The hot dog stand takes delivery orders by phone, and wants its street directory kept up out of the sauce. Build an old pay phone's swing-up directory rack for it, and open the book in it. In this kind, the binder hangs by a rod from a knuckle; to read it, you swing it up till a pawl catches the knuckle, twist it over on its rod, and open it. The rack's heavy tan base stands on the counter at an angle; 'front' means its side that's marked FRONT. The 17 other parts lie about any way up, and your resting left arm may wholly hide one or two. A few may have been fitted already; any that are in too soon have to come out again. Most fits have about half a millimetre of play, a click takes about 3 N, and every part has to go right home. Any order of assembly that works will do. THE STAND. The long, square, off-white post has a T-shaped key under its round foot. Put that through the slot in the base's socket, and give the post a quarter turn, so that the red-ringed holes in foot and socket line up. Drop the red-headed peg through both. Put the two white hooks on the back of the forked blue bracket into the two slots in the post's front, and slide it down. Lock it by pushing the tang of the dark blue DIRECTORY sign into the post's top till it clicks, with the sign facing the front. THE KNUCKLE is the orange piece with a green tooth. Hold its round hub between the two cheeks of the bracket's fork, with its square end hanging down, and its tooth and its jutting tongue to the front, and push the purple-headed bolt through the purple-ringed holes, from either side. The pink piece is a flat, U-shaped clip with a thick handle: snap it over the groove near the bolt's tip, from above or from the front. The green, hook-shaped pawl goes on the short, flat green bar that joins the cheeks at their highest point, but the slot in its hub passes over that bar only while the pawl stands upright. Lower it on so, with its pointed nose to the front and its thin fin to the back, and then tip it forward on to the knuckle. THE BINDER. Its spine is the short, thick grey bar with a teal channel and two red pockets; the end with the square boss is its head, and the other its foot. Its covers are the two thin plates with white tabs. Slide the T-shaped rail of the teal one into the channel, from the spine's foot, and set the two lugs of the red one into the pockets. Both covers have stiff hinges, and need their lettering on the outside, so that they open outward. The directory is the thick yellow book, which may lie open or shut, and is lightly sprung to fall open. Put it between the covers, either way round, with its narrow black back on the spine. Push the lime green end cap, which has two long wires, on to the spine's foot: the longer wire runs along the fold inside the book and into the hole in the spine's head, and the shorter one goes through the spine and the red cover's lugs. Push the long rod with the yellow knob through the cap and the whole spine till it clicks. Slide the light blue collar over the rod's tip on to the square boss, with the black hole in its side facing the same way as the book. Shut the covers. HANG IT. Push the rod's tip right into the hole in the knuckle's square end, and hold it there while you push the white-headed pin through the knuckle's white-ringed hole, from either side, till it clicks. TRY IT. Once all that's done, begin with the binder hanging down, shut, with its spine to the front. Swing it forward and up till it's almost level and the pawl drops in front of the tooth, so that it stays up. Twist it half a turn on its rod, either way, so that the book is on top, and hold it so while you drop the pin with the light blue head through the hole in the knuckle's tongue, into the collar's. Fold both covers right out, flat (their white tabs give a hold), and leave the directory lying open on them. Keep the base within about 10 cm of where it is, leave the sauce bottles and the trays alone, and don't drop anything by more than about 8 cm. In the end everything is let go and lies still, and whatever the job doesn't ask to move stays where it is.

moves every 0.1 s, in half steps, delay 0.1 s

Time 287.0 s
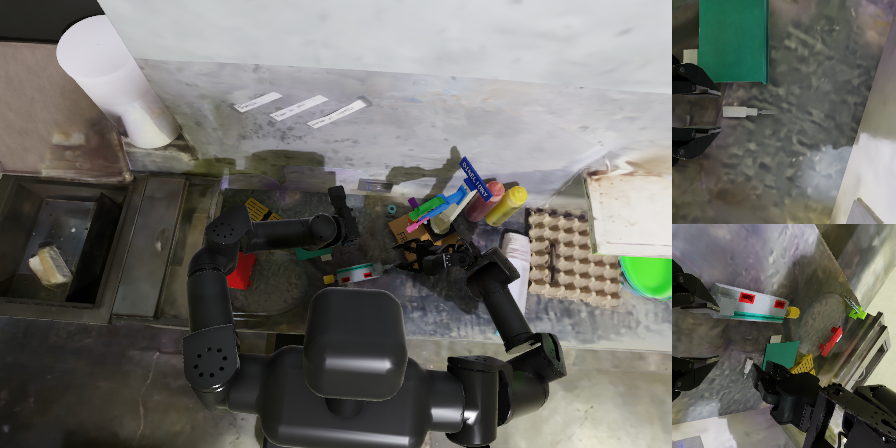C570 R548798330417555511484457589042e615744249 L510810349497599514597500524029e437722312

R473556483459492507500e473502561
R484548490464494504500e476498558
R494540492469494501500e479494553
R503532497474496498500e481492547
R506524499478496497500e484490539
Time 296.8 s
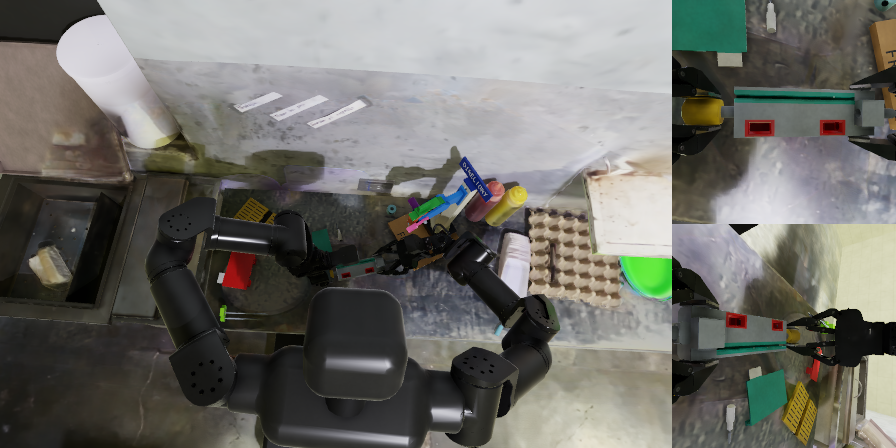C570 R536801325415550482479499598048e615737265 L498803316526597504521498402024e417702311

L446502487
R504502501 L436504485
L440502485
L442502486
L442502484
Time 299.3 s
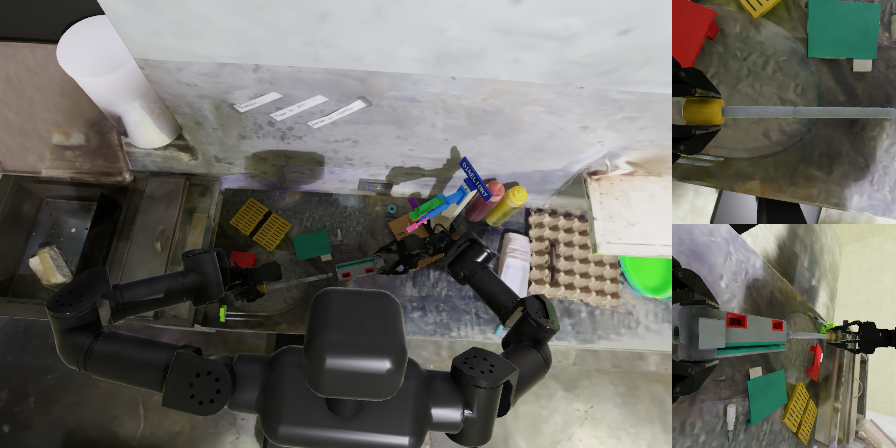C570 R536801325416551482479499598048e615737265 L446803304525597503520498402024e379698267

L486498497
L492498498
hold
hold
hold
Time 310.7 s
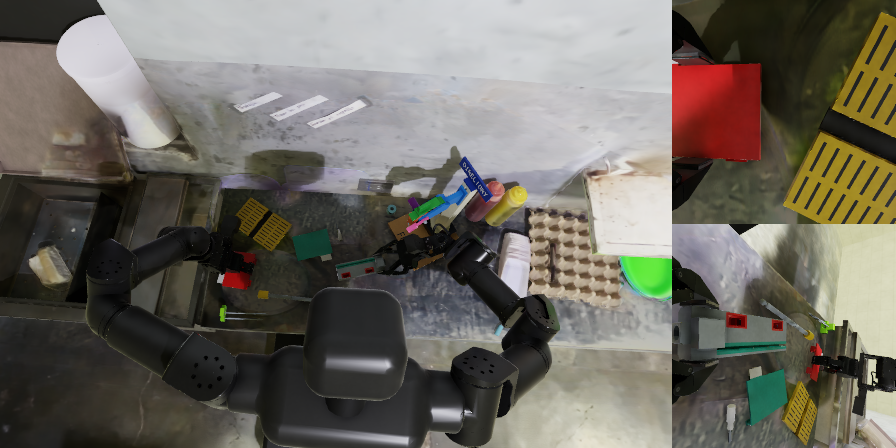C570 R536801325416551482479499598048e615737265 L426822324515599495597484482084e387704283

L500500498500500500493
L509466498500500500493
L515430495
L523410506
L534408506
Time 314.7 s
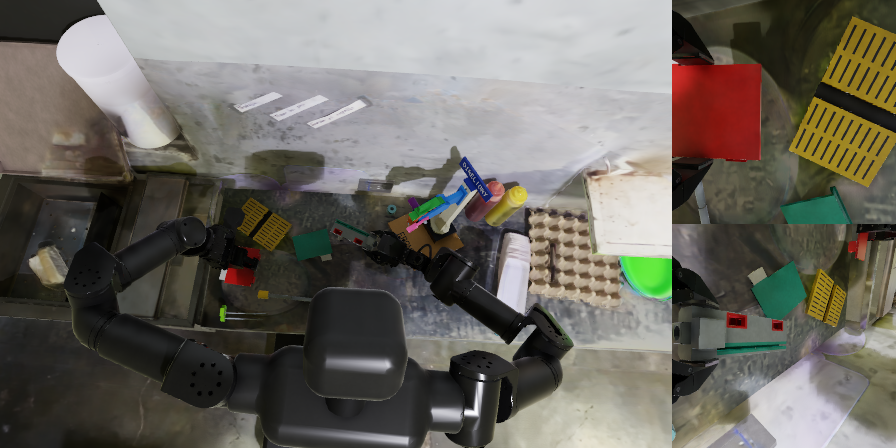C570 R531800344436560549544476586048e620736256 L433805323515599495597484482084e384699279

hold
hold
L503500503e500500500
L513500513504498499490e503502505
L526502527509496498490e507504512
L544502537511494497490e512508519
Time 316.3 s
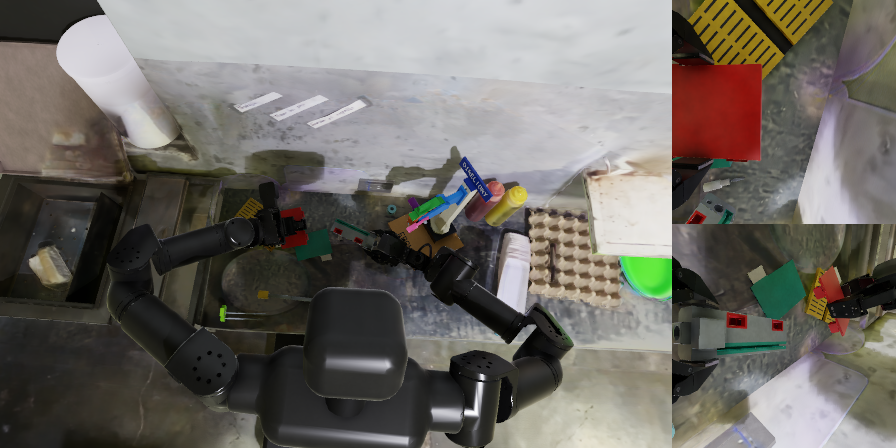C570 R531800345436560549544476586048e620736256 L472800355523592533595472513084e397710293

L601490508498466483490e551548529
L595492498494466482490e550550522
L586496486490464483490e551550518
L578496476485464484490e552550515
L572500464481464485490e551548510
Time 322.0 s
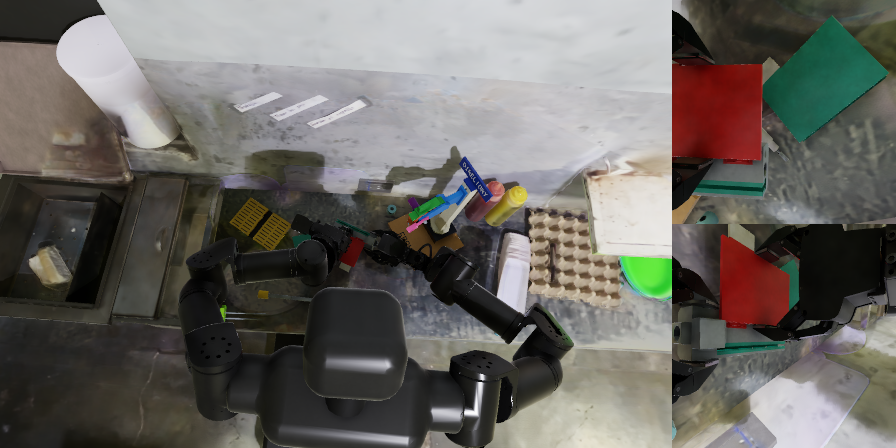C570 R531800345437560549544476586048e620736256 L511806339523596512544478587084e427739298

L500500500500500500510
L500500500500502500507
R502504499
R504504501
R504504501
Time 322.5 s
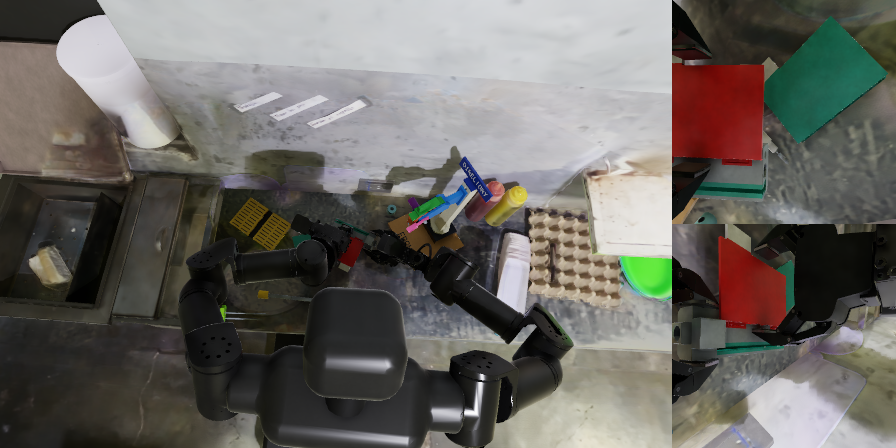C570 R530800345436559549544476586048e620736256 L511806339523597512544479587094e427739298

R502504500
R502504500
R504504501
R504502501
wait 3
L496482499e493494502
L489450495e482484506
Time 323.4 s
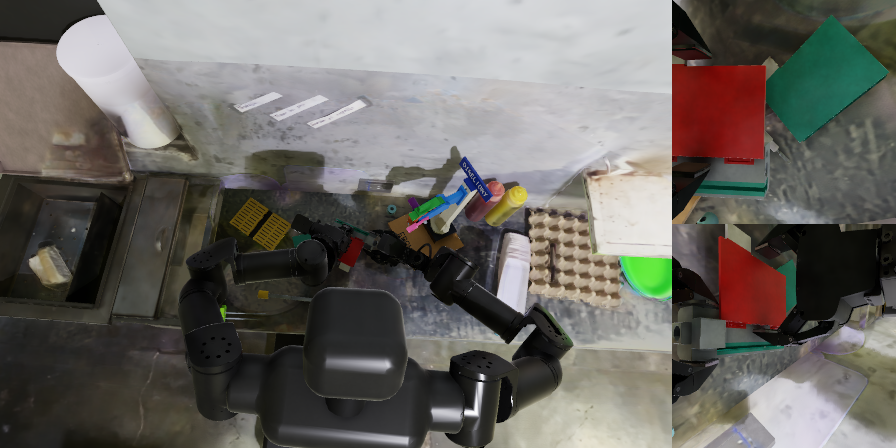C570 R530800345436559549544476586048e620736256 L511805339523597512544479587094e427739298

L484442496e478480507
L491466502e487488503
L495490503
L495500503
L495500503
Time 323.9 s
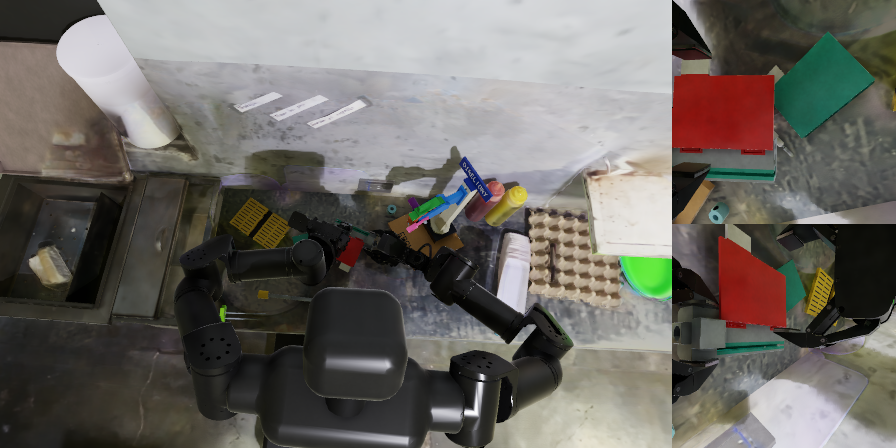C570 R531800345436560549544476586048e620736256 L509797338524596512544479587094e424736299

L495500503
L495500503
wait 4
R498502491498496501490e502498499
R495506468491482502490e505496495
R498510440483468502490e510490492
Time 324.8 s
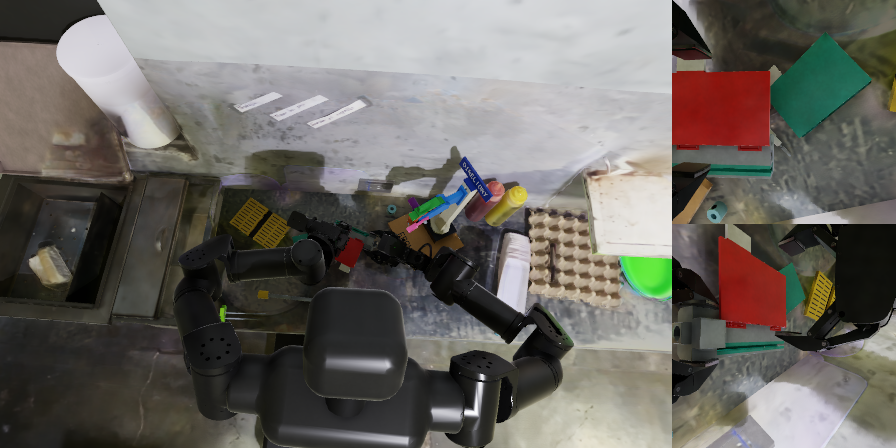C570 R530800343434560546541478588048e620736256 L509797338523596512544478587094e424736299

R508512424478462499490e513488491
R516510417478460497490e513486489
R518506426482466498490e513488491
R518506453488478499490e508492494
R509504481494492501490e503498497
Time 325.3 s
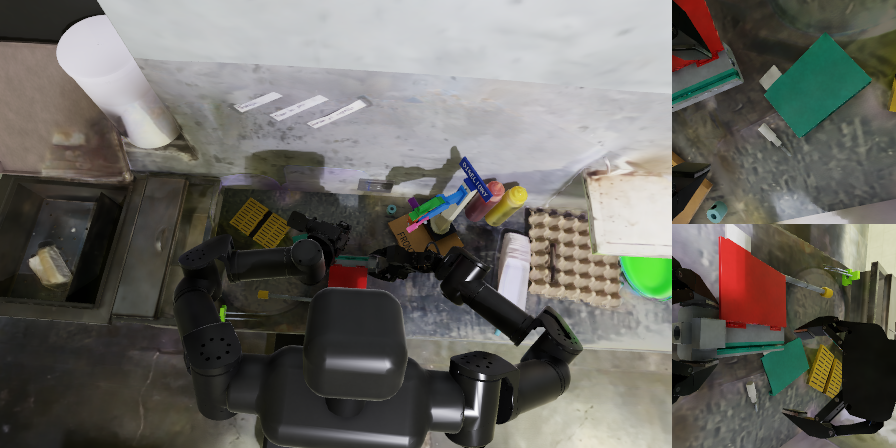C570 R532802324425565511510494599048e623733254 L509797338523596512544478587094e424736299

R503504497
hold
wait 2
R446472442492480517490e497502503
R367406336477444546490e493504511
R361384308473436551490e490506514
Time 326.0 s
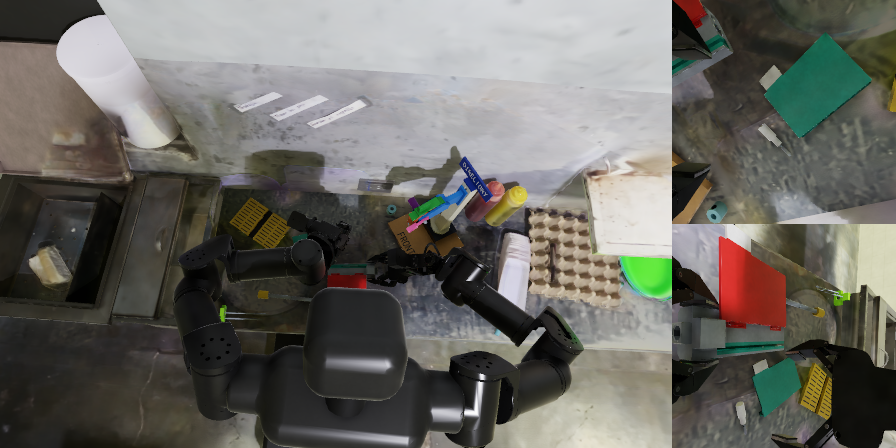C570 R525797314419558497497501600048e623733254 L509797338523596512544478587094e424736299

R432434397487466528490e494504509
R489488479499492506490
hold
hold
hold
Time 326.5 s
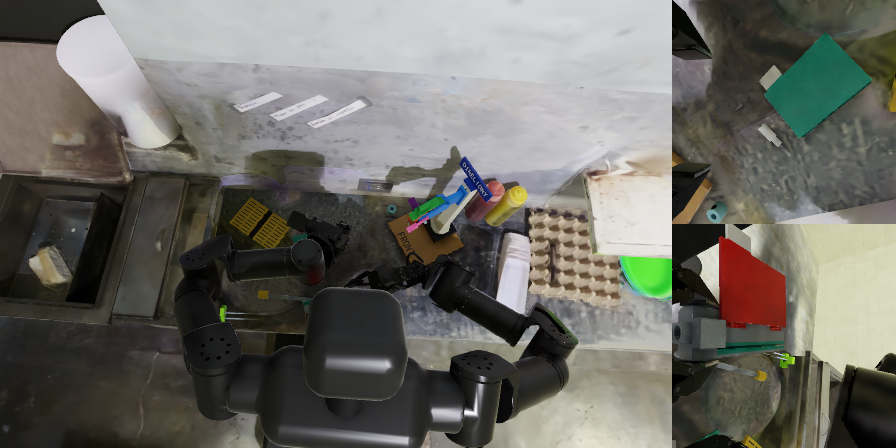C570 R512785295413542474475506597048e622734256 L509797338523596512544478587094e424736299

hold
L502502499500502500500e500500500
L504506499501510502500e500496502
L504510501503520505500e500490508
L503516503504528509500e499484512
L500520502503534511500e501480515
L496526499503538513500e500476516
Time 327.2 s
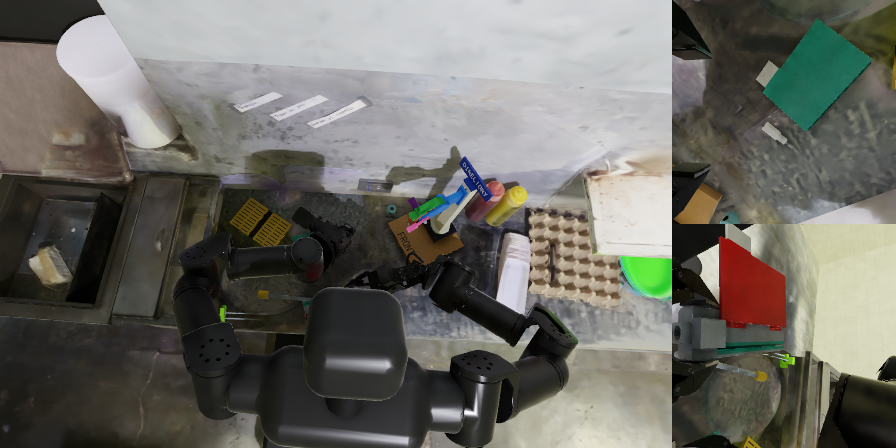C570 R512786295413542474474506596048e622734256 L510800338522597510559479578094e424734300

L488528497503542515500e498474518
L480530497500544516500e498472518
L470530497500542516500e498472518
L464530497500542516500e496470516
L460528496498538518500e499472514
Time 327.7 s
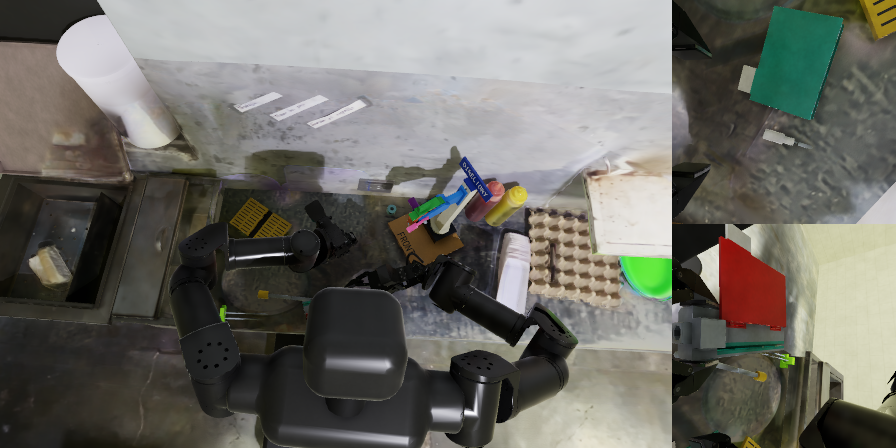C570 R512786295413542474474506596048e622734256 L507807335512599504587488549094e423728304

L459522498496532516500e499476512
L463516499497526514500e498480510
L467512500498520510500e498484508
L479508503499512506500e499488506
L489502503e500494502
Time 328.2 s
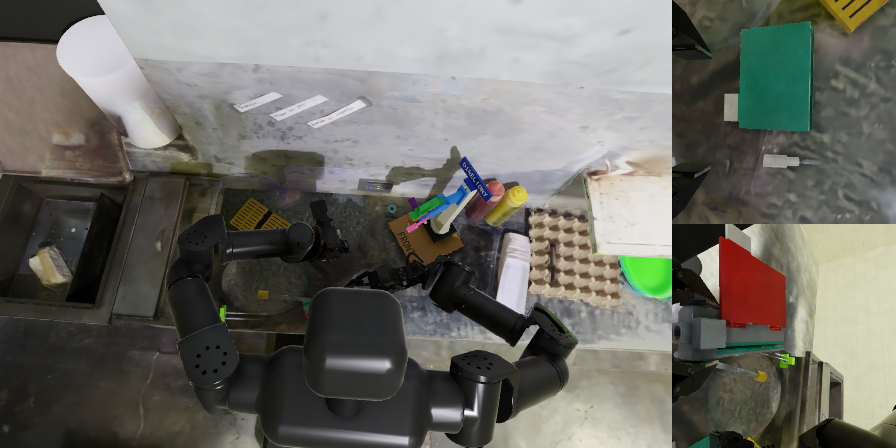C570 R512786295413542474474506596048e622734256 L498812334501600499597499525094e423723307

hold
hold
hold
hold
L500518502502500500460
L500534500502500500460
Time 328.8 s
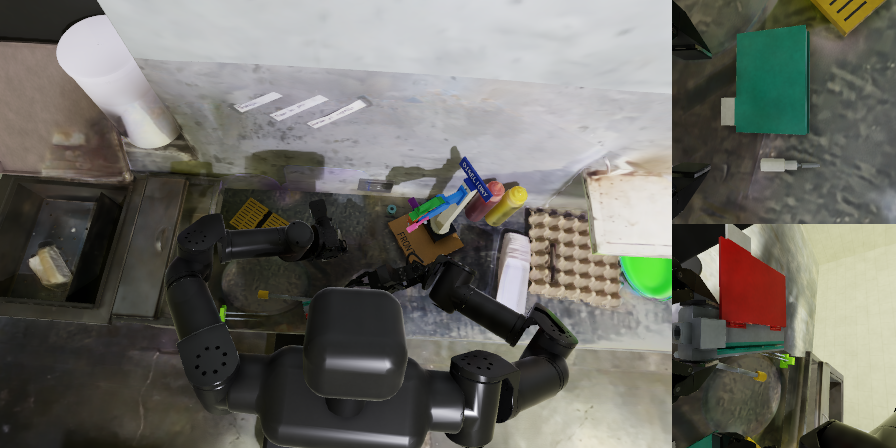C570 R512786295413542474474506596048e622734256 L497812334500600500597500525089e423723307

L501540496500500500467
L510532492498502500487
L512528495
L512528495
L510518494500502498460
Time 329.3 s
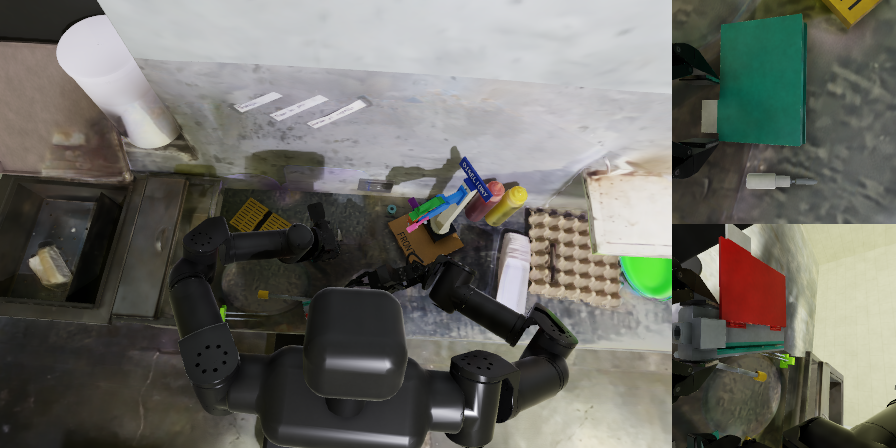C570 R512786295413542474474506596048e622734256 L496820335500600500597500526053e424725306

L510510494500502498460
L507508489500502500460
L502510490500500500474
L503508488498500500488
L501506486
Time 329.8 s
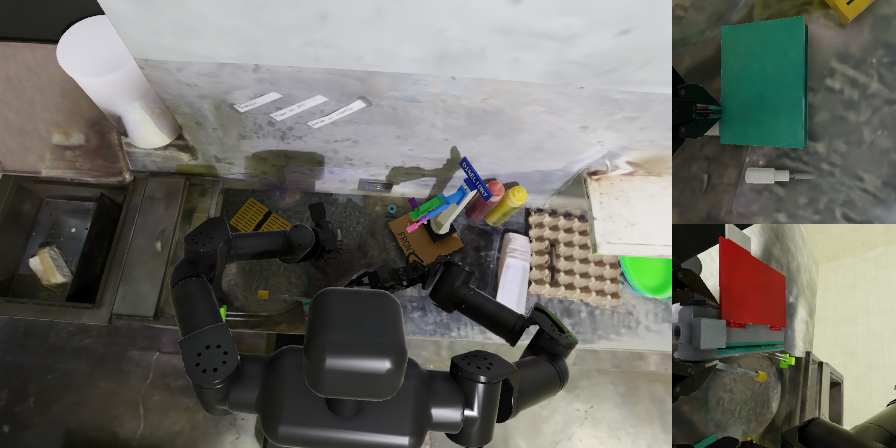C570 R512786295413542474474506596048e622734256 L497820335501600501597499525000e425725306

L500504492
L500504492
L499470494
L499434494
L505410505
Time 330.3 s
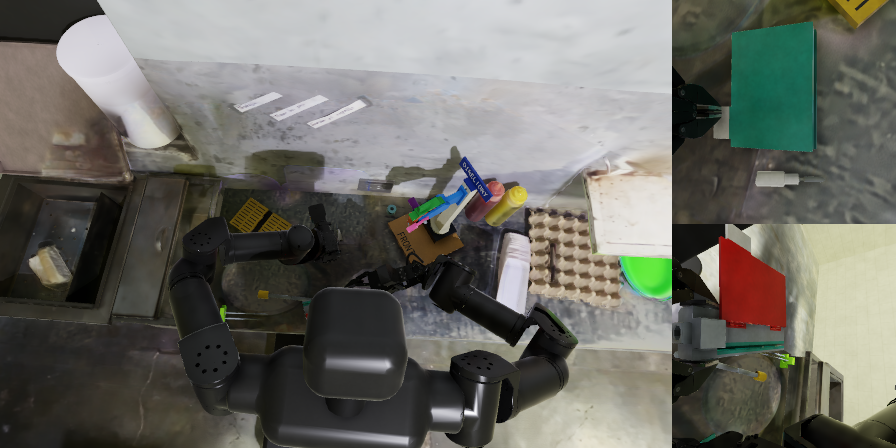C570 R512786295413542474474506596048e622734256 L496816333500600499597501525000e424725306

L504410507
L503446505
L503482505e499482506
Le503490505
hold
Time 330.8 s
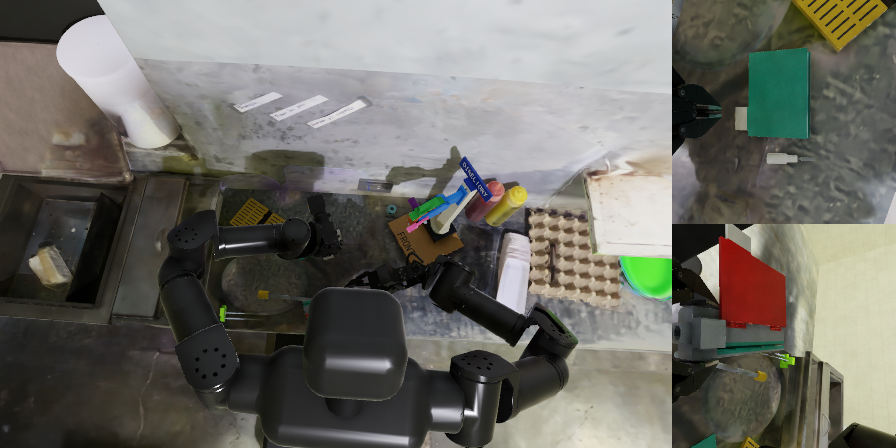C570 R512786295413542474474506596048e622734256 L497803334500600499597500525000e420719307

L504498499
L504500499
L504500499
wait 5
L506516499500502500540
L508534500500502500540
L507546498500500500540
L507548498500500500524
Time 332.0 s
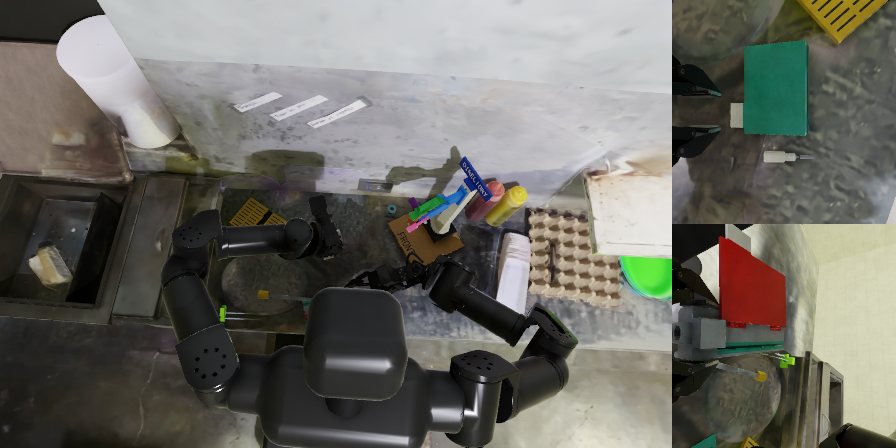C570 R512786295413542474474506596048e622734256 L498807335501600500597499525033e422719308

L507546498500500502512
L507546498500500502505
L505540497
L499534496
L499530498
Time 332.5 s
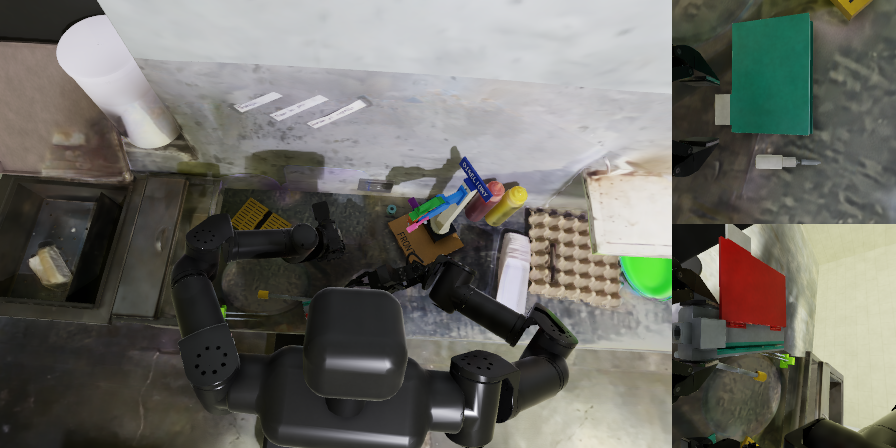C570 R512786295413542474474506596048e622734256 L500817335501600501597499525051e426724308

L499530498
L499518498498502500460
L499508496498500500460
L500502498500500500460
L500500498500500500467
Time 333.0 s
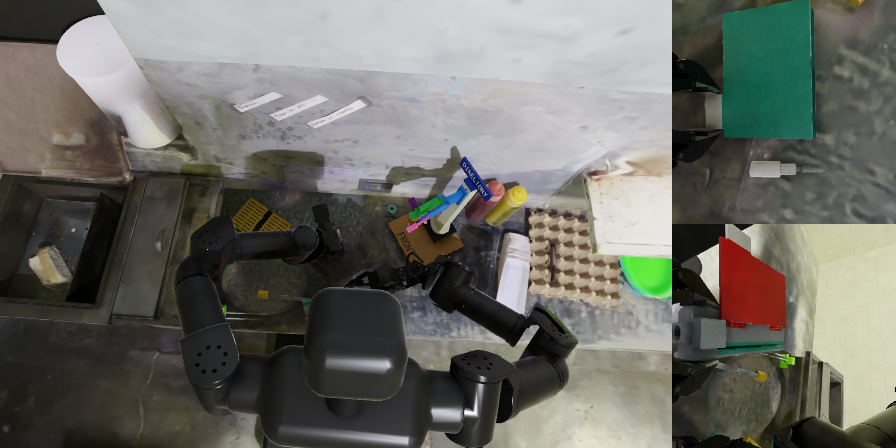C570 R512786295413542474474506596048e622734256 L499821335501600500597499525034e427725307

L500500498500500500467
L500502498500500500467
L500466498
L500430500
L496410509
L490410514
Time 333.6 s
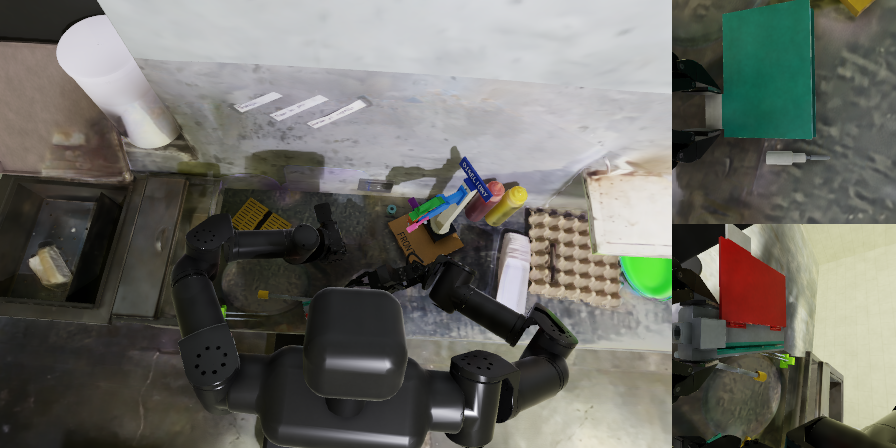C570 R512786295413542474474506596048e622734256 L501813333501600499597500524034e426723308

L494446509e484466508
L494480509e494480507
L488500505
L493500504
L493498504
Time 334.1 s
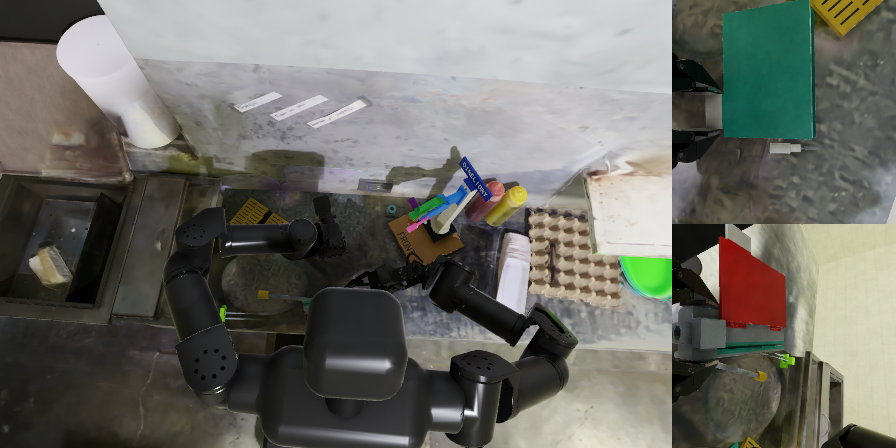C570 R512786295413542474474506596048e622734256 L501804334501600500597499524034e423718309

L493498504
L493500504
L495500503
hold
hold
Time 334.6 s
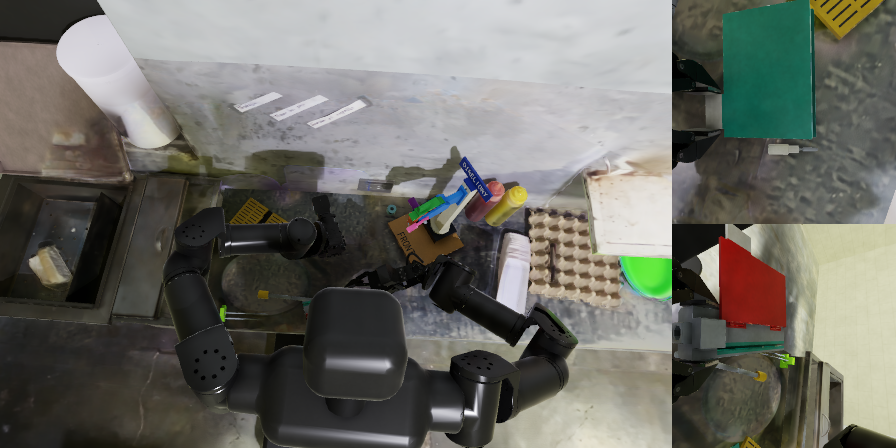C570 R512786295413542474474506596048e622734256 L500804334501600500597499525034e422717309

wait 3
L485494501500516500490
L473486502500532500490
L463482508501536502490
L466482506503536503490
L466484504502536500490
L467484502502536500490
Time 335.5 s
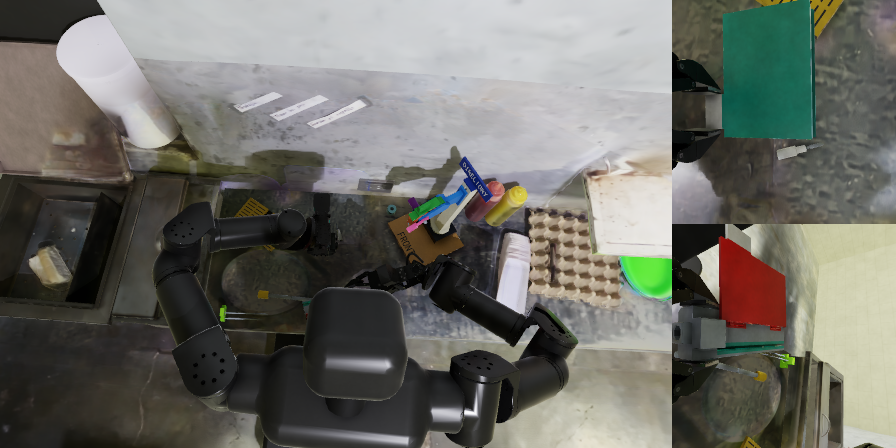C570 R512786295413542474474506596048e622734256 L493801334500600500600500496034e418711309

L466484504501536502490
L468484503501536502490
L468486503502536500490
L467486500502536500490
L467486500501536502490
